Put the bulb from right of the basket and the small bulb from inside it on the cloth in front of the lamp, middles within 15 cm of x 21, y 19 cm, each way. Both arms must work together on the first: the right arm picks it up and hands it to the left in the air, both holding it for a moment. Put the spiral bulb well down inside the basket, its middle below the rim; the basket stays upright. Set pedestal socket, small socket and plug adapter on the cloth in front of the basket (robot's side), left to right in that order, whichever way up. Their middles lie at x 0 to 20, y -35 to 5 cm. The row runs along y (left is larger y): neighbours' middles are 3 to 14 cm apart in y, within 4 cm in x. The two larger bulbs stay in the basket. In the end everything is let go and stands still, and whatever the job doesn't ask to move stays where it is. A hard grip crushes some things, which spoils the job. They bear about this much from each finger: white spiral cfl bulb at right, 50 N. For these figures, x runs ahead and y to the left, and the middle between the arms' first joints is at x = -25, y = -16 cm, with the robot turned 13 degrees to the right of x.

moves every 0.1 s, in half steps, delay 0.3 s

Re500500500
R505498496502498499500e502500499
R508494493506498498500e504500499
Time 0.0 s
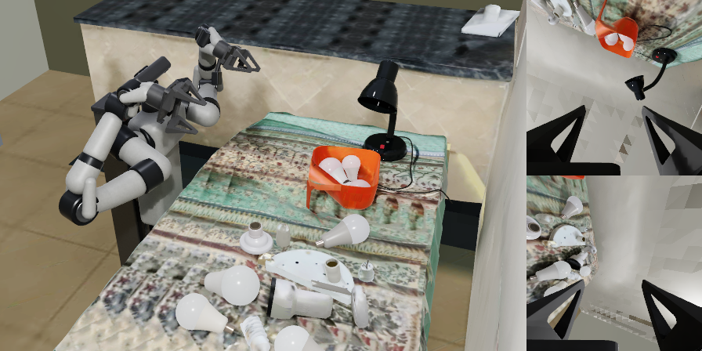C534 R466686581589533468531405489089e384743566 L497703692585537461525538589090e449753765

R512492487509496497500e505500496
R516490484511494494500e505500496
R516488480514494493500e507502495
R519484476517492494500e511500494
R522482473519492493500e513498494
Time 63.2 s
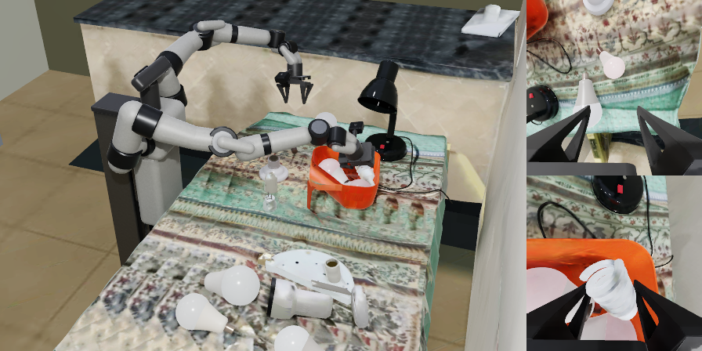C534 R584771658538581544592472472063e474729626 L531761748503593464416521549074e447700756

R501508496
R501506497
R501506496
R499508498
R499506498
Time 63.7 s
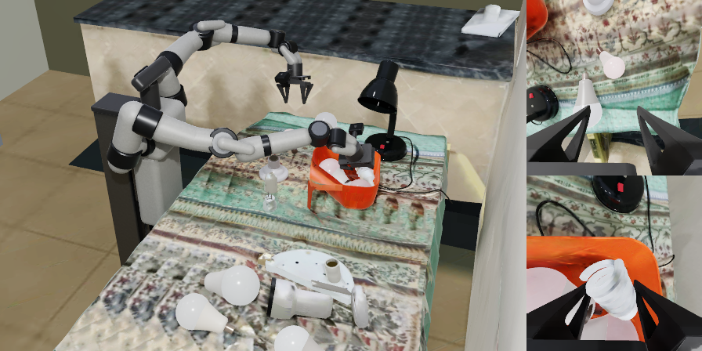C534 R584772658538581544592472472063e475729626 L531761748503593464416521549074e447700756

R499504498
hold
hold
hold
hold
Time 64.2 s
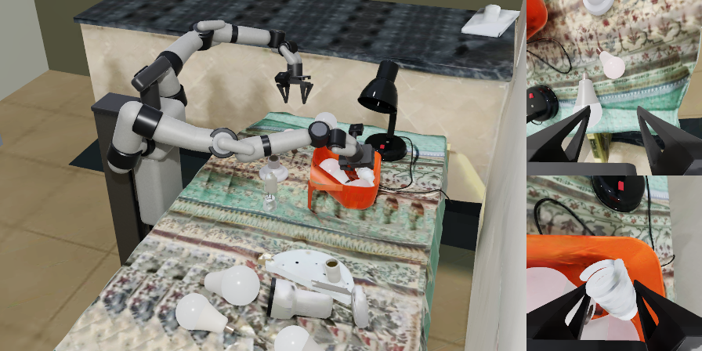C534 R584773658538581544592472472063e475729626 L531761748503593464416521549074e447700756

hold
hold
R500500500500500500514
R500500500500500500512
R500500500500500500509
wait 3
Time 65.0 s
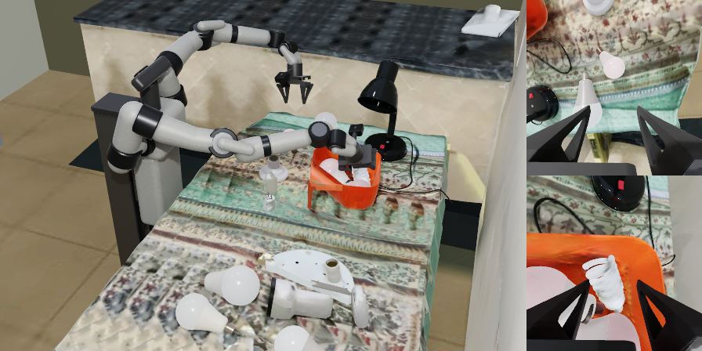C534 R584773658538581544592472472073e474729626 L531761748503593464416521549074e447700756

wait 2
R494488494
R487474486
R485446469
R484420459
R478410455
R475406454
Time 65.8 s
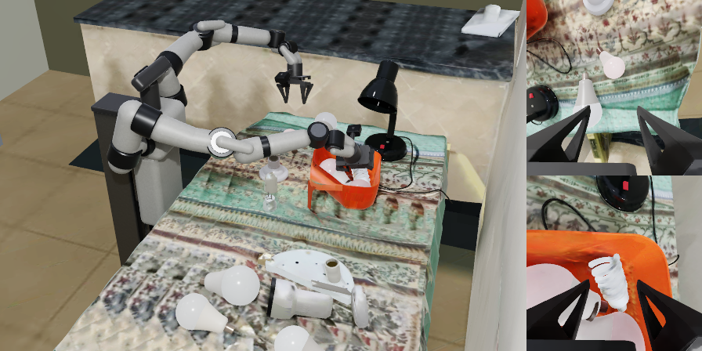C534 R582772657537581545592473473073e473728622 L531761748503593464416521549074e447700756

R479416459
R483428470
R485448482
R488458489
R492474496
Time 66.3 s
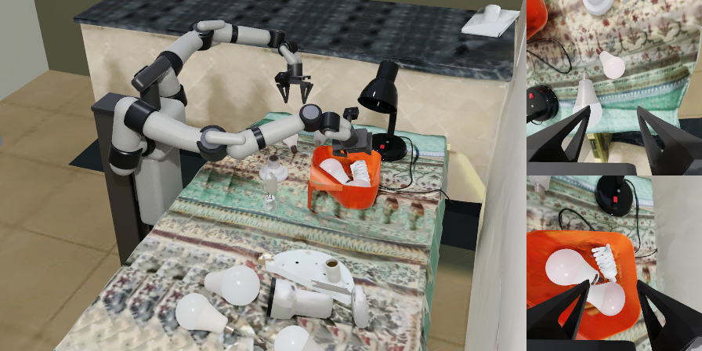C534 R578752647539581544591471472073e469721611 L531761748503593464416521549074e447700756

R496486501
R498492505
R498492505
R498492505
R498492507
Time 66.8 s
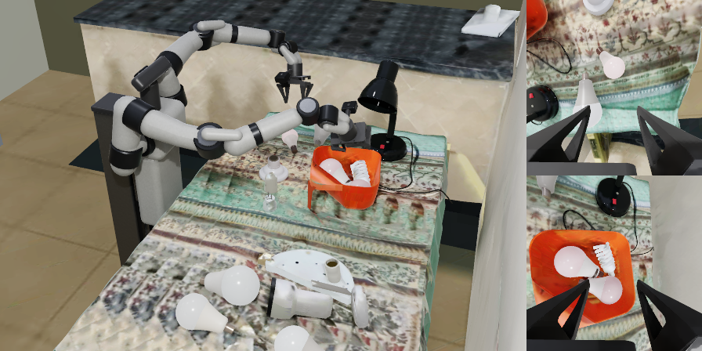C534 R576746645539581543591471472073e468718609 L531761748503593464416521549074e447700756

R499496504
R499498503
hold
hold
hold
hold
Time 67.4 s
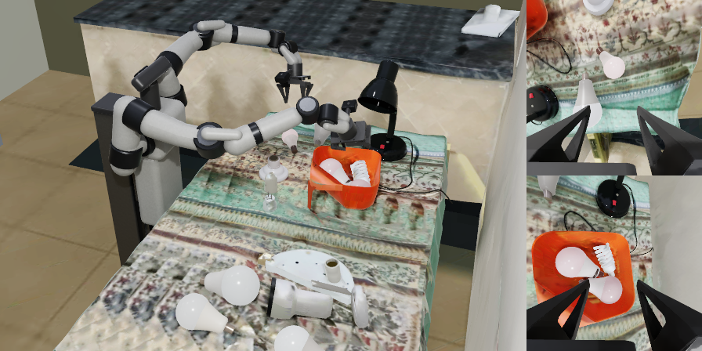C534 R576745645539581543591471472073e468718609 L531761748503593464416521549074e447700756

hold
hold
hold
hold
hold
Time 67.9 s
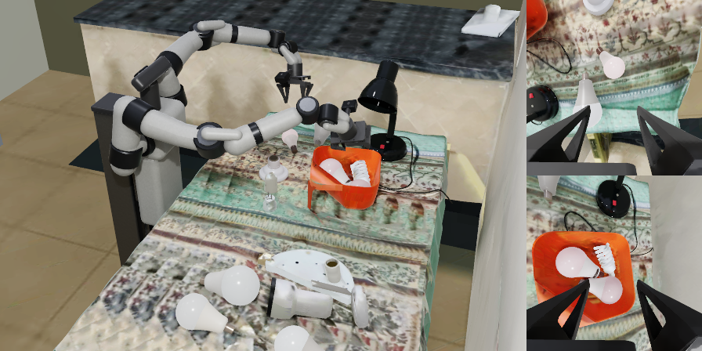C534 R576745645539581544591471472073e468718609 L531761748503593464416521549074e447700756

hold
hold
hold
hold
hold
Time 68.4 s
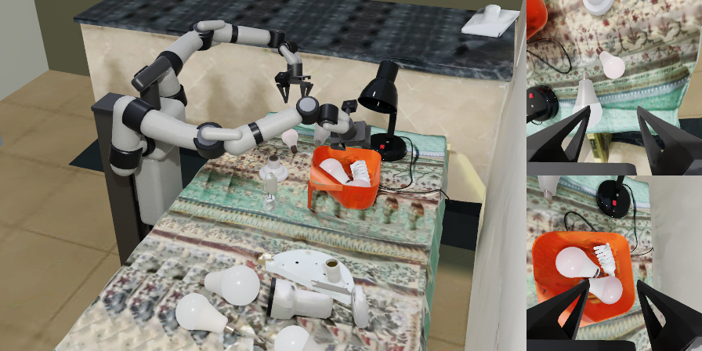C534 R576745645539581544591471472073e468718609 L531761748503593464416521549074e447700756

done
